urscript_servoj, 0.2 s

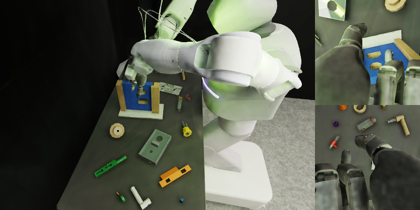R joints 151 -18 -64 111 -91 44 2, 430 -260 281, 7 -87 -49, -85 -31 43, 20, tips -48 -77 197, -46 -103 196, -29 -73 101, -9 -76 96, 11 -84 87. L joints 138 -29 -48 92 -107 13 26, 502 116 276, 28 35 -89, 51 -85 -17, 56, tips -51 64 198, -50 130 198, -23 80 98, -2 81 92, 15 86 84. Camera 364 727 826, 4 -70 -72, -100 -5 0
servoj([2.6402, -0.3060, -1.1151, 1.9287, -1.5865, 0.7669, 0.0361]) # right
rq_move(201) # right
set_thumb([-0.048, -0.077, 0.197]) # right
set_index([-0.046, -0.103, 0.196]) # right
set_middle([-0.029, -0.073, 0.101]) # right
set_ring([-0.009, -0.076, 0.096]) # right
set_little([0.011, -0.084, 0.087]) # right
servoj([2.4095, -0.5013, -0.8412, 1.5977, -1.8694, 0.2302, 0.4606]) # left
rq_move(106) # left
set_thumb([-0.051, 0.064, 0.198]) # left
set_index([-0.050, 0.130, 0.198]) # left
set_middle([-0.023, 0.080, 0.098]) # left
set_ring([-0.002, 0.081, 0.092]) # left
set_little([0.015, 0.086, 0.084]) # left

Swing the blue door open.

set_index([-0.046, -0.104, 0.196]) # right
servoj([2.3786, -0.4852, -0.8218, 1.5689, -1.8518, 0.2059, 0.4713]) # left
rq_move(100) # left
set_thumb([-0.051, 0.065, 0.198]) # left
